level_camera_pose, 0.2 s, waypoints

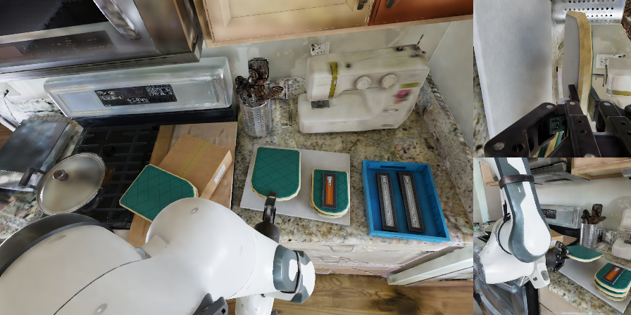R 0 740 321, 19 24 95, 9 -97 23, 15. Camera 847, -13 83 54, 99 15 0
R500685330519524595509403523015

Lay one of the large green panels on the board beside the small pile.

R501687332521524595505403523000
